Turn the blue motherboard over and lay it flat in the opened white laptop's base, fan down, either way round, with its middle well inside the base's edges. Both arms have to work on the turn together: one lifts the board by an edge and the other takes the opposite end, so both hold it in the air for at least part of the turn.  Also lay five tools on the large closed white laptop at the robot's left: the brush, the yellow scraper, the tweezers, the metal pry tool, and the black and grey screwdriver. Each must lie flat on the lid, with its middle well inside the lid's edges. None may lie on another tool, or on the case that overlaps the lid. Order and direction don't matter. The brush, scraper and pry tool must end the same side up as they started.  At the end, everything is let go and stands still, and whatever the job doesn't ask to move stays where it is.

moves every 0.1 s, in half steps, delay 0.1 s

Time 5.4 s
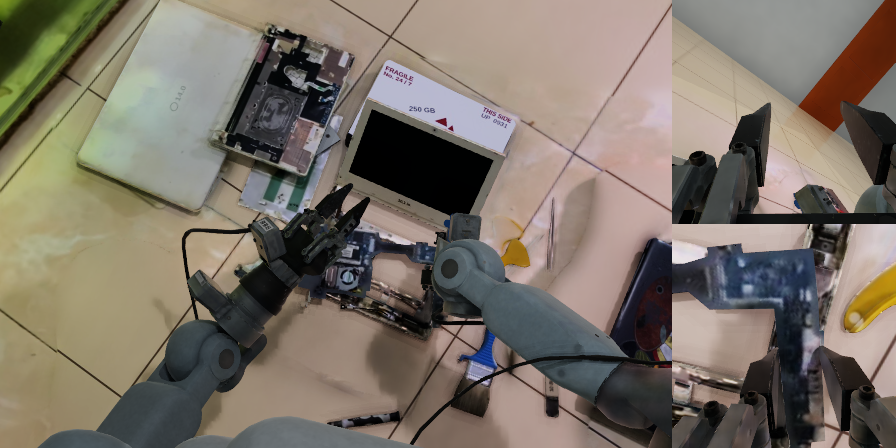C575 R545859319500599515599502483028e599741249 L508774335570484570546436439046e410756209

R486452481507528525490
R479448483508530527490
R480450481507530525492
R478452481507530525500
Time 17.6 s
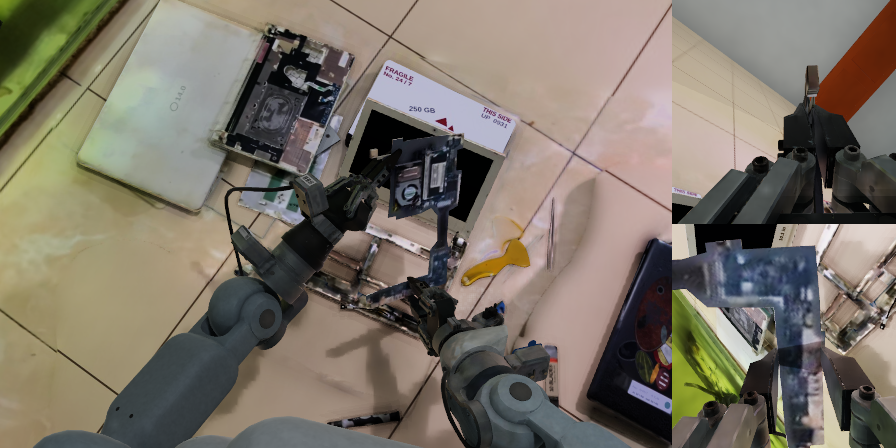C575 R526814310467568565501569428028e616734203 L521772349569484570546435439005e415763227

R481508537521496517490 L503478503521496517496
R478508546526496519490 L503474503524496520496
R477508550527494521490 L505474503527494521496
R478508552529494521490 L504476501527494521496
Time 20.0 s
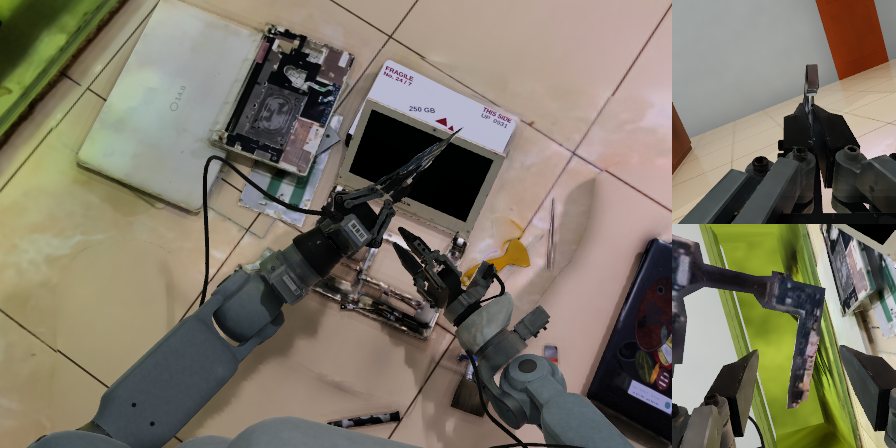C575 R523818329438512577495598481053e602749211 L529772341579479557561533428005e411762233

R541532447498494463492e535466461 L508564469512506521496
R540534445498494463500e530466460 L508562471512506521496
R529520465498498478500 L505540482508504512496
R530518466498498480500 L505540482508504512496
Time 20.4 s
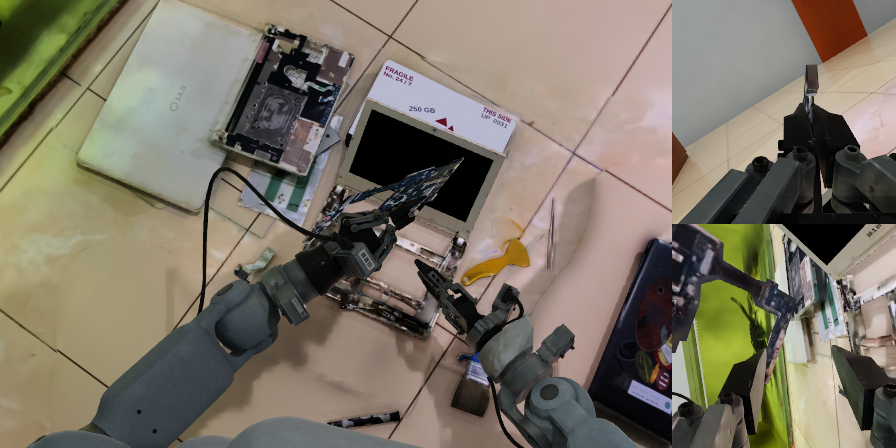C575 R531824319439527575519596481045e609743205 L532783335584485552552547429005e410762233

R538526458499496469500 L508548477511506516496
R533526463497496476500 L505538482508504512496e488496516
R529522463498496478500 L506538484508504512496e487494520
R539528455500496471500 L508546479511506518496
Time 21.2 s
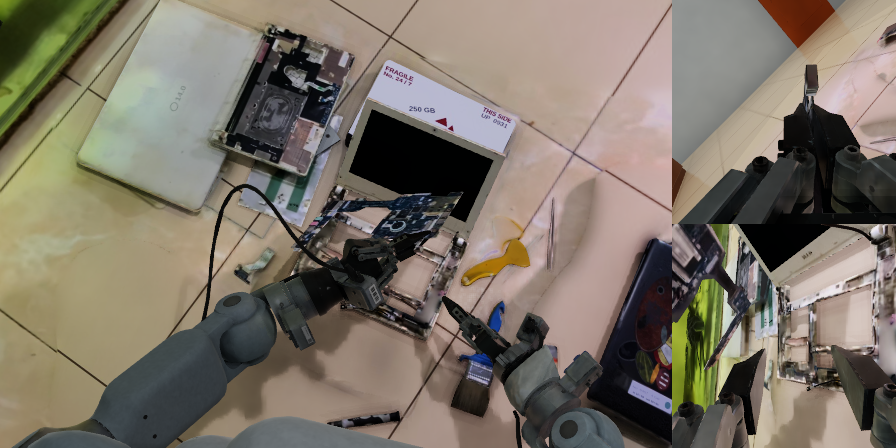C575 R545832305449548572554582483045e617731198 L535800326590497544535566433005e409761236

R533520461498498478500e508480477 L506538484510504512496
R543524454497496470500e510476476 L507548481513506517496
R543522463497498476500 L506540484508504514496
R538516466500498477500 L506538486508504512496
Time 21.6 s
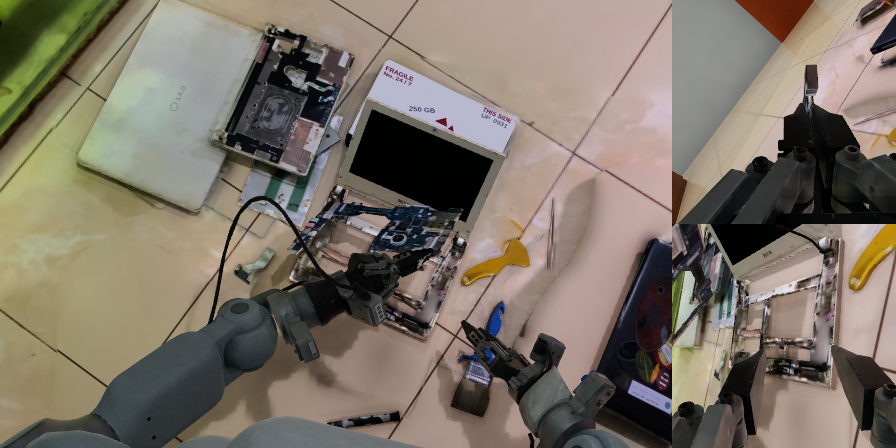C575 R553837297457557570569570484045e620726195 L536809321591503541525574437005e408761239

R547522455498496471500 L510544483511504516496e501500516
R540522457497498476500 L506540486508502512496e499498519
R540520459497498476500 L506540484510506514496
R547520453498496471500 L505550482511506518496
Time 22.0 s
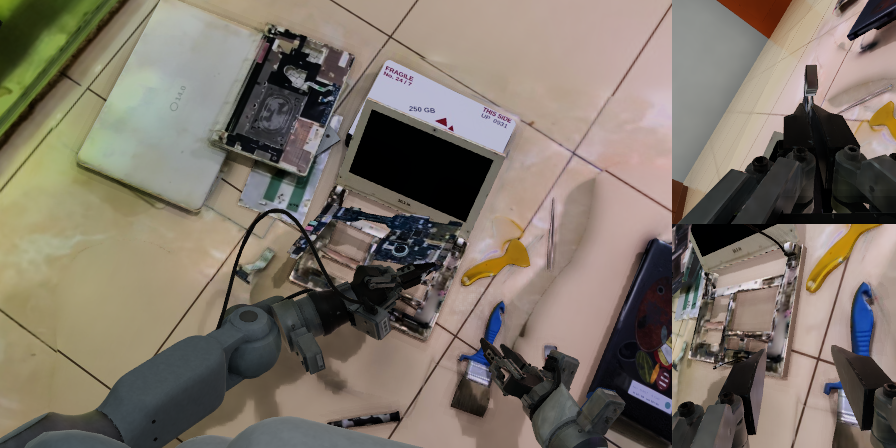C575 R561839291466563569580559486045e622722193 L538816318592508539518579441005e408761241

R545518460497498476500 L505540488508504514496
R541518461498498478500 L508540485508504512496
R550520457500496471500 L508546485513504515496
R544520458497496476500 L507540488508504512496
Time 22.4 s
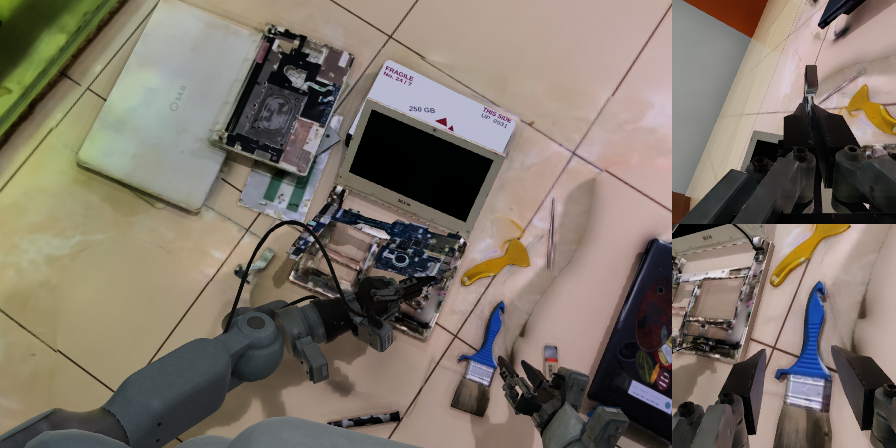C575 R568842285475568569589544488045e624718192 L539825314592516536506584447005e409761242

R542518457497498476500 L507542488508504512496
R550516458498498471500e499492482 L507546490511504516496
R544518456497498476500e497494482 L505542488508504514496
R538516466498498480500 L504534491507504510496
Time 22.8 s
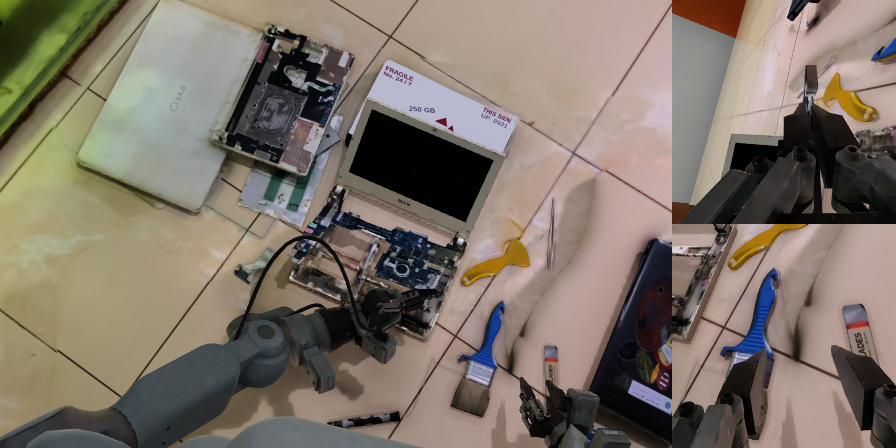C575 R579846276488573568597523491045e624716189 L540835311591524534494588453005e412762243

R537516475499498482500 L503532497509502510496
R535518471498500484500 L505528496507502509496
R530514475498500486500 L503522497504502507496
R523512479499500488500 L502518501504502507496
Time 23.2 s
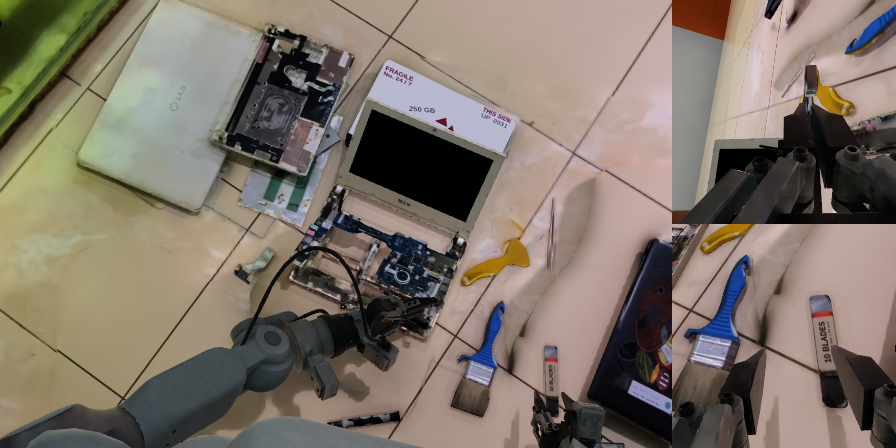C575 R584848272496574567599512493045e624716188 L540841309590528533487590458005e413763244

R518510484500500492500 L502514501
R515512487500500492500 L504510501503500503496
R515514487497500490500 L502512501503500503496
R515516487498500492500 L502512501503502503496
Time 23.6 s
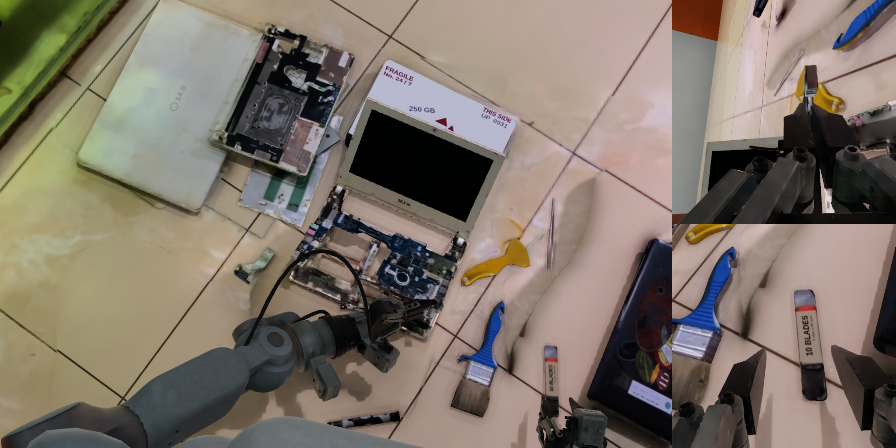C575 R587849270499574568600506494045e623716188 L540844309589531533484590460005e414763245

R516516489500500492500 L501512504504502505496
R516514489500500492500 L501510504
R510510491 L502504501
R509506493
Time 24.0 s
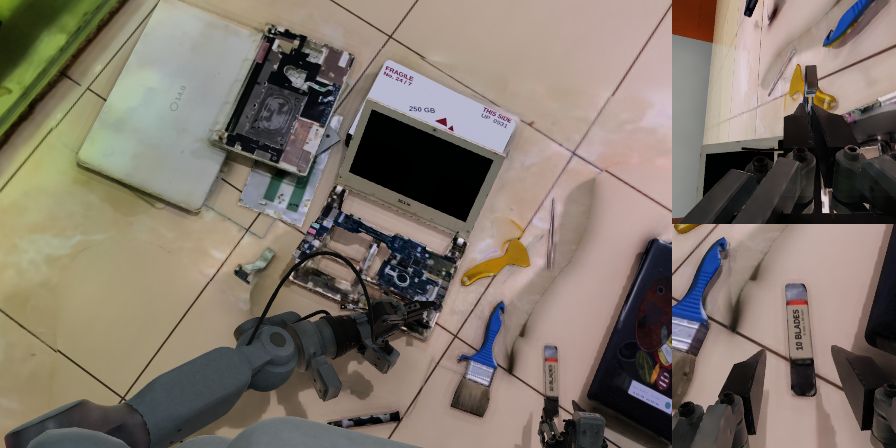C575 R589851269503574568600501495045e623718188 L540846308589533532481590461005e415763245

R507504494 L503498503
R505504494 L503498503
R505504494 L503498503
R503502495 L501498504
R503502495 L501498504
R503502495
R503502497
R503502497
R503502497
R503502497
R503502497
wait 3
R501520504 L501520502502500501496
R501540510 L501540504
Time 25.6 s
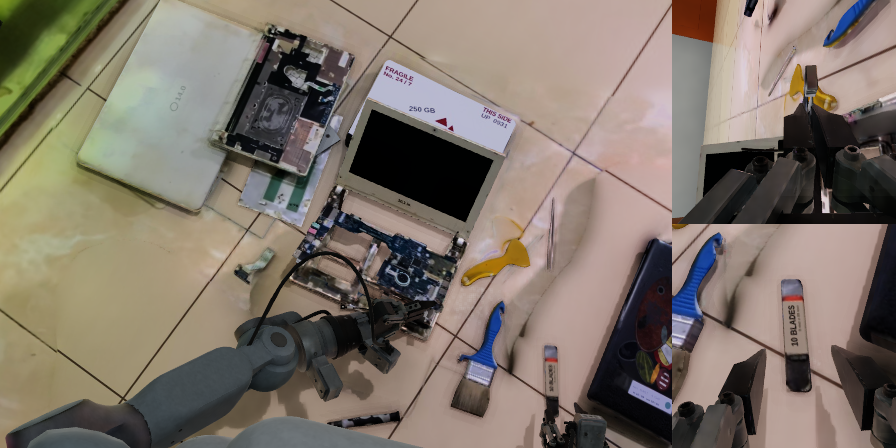C575 R590852268504574567600500494045e622719188 L541847309589532533481591462005e416763246

R500550515 L498542499
R504550515498498499500 L495532497
R506540513 L497524497495500504514
R504530515 L499522496491500505510
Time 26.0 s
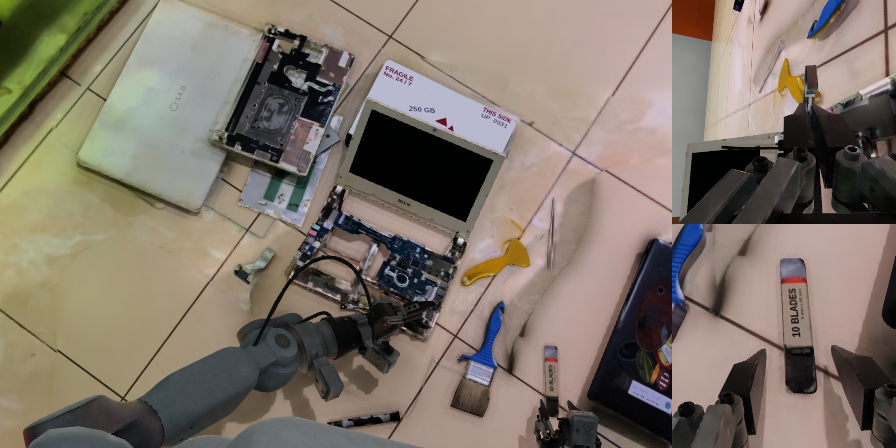C575 R590861270503575566600500495045e619726189 L541853309589533533480591462005e420765247

R501520510 L496524495487500506517
R500512508 L495524497487500506510
R500508506 L498524499490500507512
R497508505 L498524499490500507507
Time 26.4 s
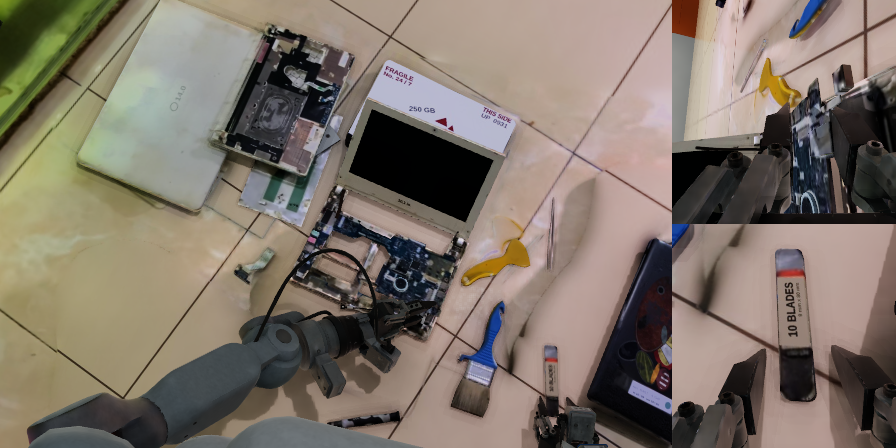C575 R590865271504575566600500495044e617729190 L541857309587538530478587456021e421765248

R497506505500500500464 L476514490485500506500
R497502505500500500464 L453506482481500507500
R497502503501500502475 L440500480482500509500e440480492
R499500502500500500487 L443496477482500509500e442478494
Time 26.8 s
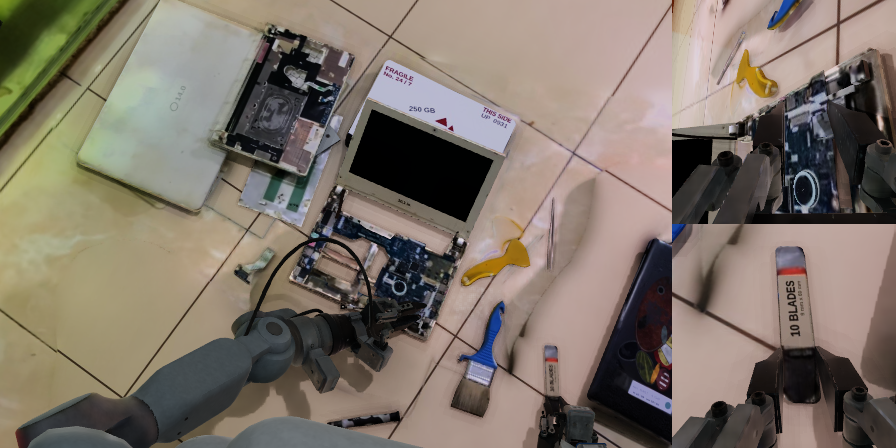C575 R590866271504575566600500495022e617729190 L535860307585546526473580446028e417764247

R499484502500500500487 L460482478491500505500
R499468502500500500487 L472470481
R484446496501490502490 L482462487488498501500
R468432490501482502490 L484458496478494504500
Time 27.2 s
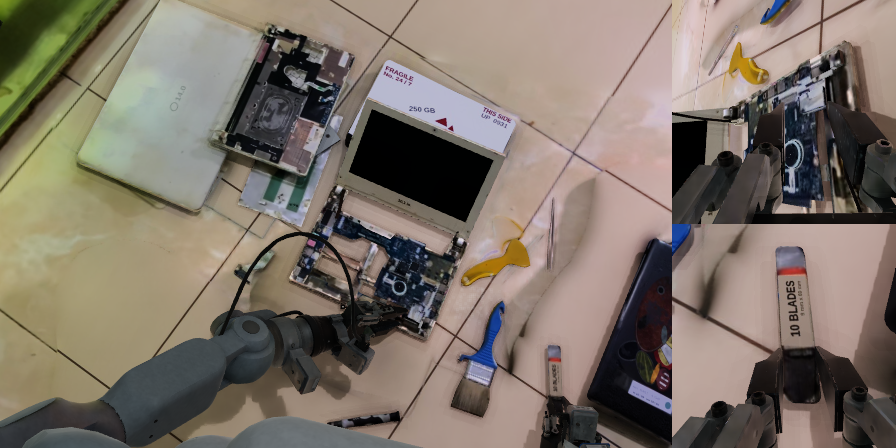C575 R591863271504575566600500494022e618727190 L528856305583550524471576442028e408760246

R440430507501472502490e524450491 L482444509474490505500
R413432525501464502490e518462497 L474440512470490504500
R416442541503464503490 L468446518472490504522
R432456545502468501490 L466456520474490505522
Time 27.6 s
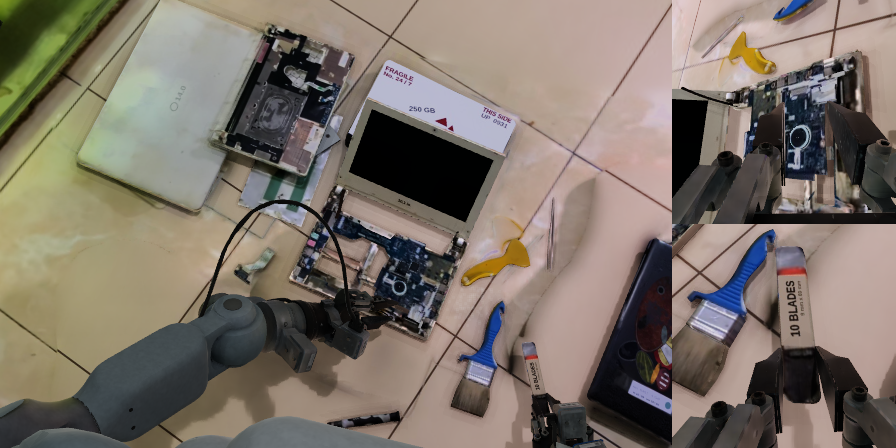C575 R579850272489575565599500516022e623717189 L523846307580558518473561425031e401756245

R450472537502476501490 L472470510480494504517
R448476538501474502490 L468470513480494504505
R442480537500468500490 L459470518474492505500
R455478540502476501490 L469472521482492503500
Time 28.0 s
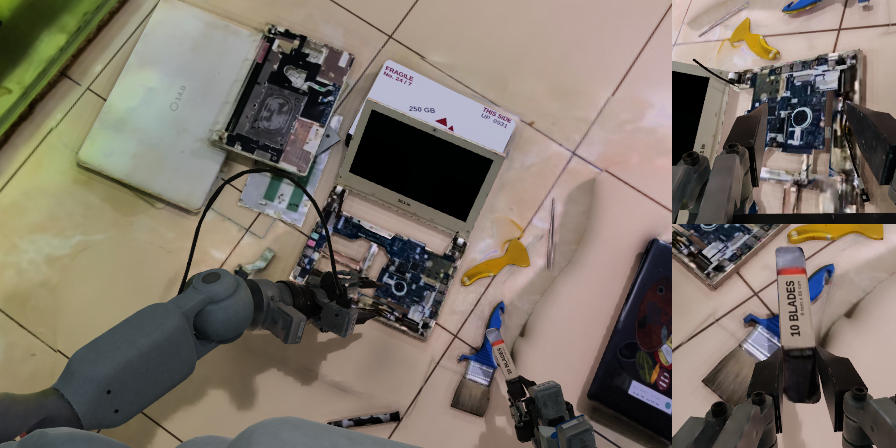C575 R569846277478575562594500533022e624716191 L518840309577562513476548416050e397754246

R453482539502476501490 L467474522480492504500
R445484539500470500490 L459476516473492506500
R459484537502478501490 L465478524483494505500
R459484539502476501490 L467478524482494503500
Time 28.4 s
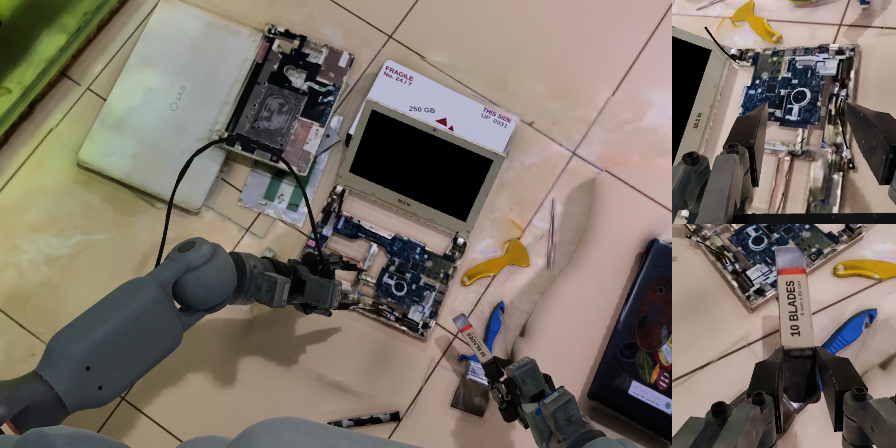C575 R558842285465575556585500553022e624718196 L510834314574566507481531407050e393751249

R446488538500468500490 L457478518472490504500
R462486540502478499490 L460484526481492506500
R464488540502478499490e490526522 L461488524481494506500
R452494537500468500490e486532531 L454488520473492506500
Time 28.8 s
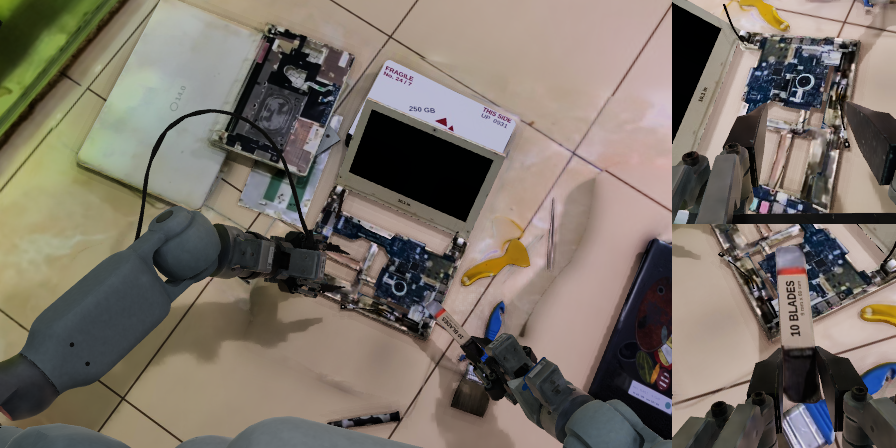C575 R550840291455575549574501567022e624722201 L503830318573569501486516402050e392749253

R462488542502478501490 L458490527483492505500
R470490546502478499490 L470502519488494503500
R454494542500470500490 L478512504487496504500
R461490545502478499490 L481510507490496503500
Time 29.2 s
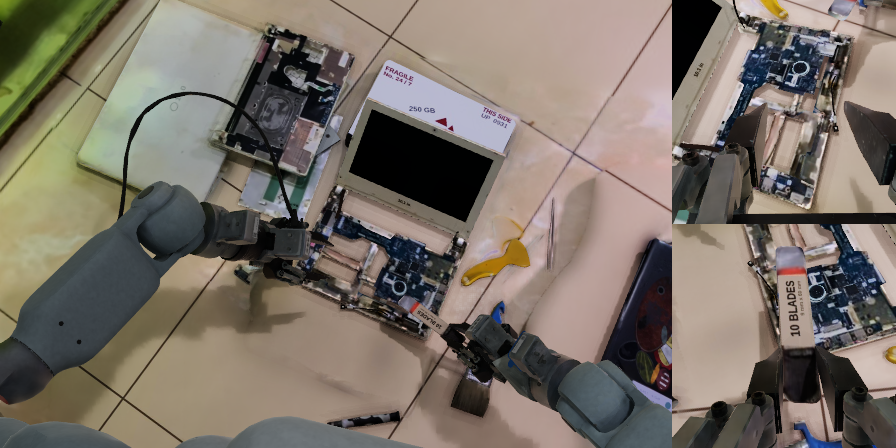C575 R541839297446574539560501580022e621727208 L497828322571570496490504401050e391748256

R466494541501478498490 L492504502
R455498538500470500490 L497502497
R460492543502476501490 L498502494
R467496545502478499490 L499502496
